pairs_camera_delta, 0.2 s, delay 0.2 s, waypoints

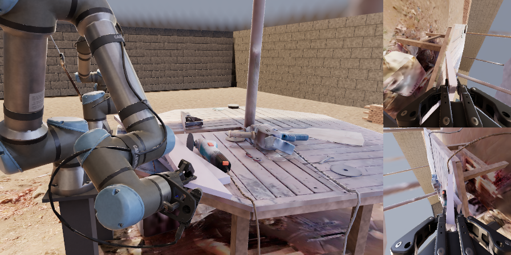R -4 147 741, 42 5 91, -37 92 12, 22. L -422 -187 1970, 91 37 -18, 35 -93 -10, 23. Camera 421, 0 -97 -26

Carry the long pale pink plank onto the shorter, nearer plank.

R: position x=-1 y=+7 z=+2 rotation rx=+0.2 ry=+0.0 rz=+0.4 grip=-22 | L: position x=-1 y=+7 z=+1 rotation rx=-0.5 ry=+0.2 rz=-0.1 grip=-22
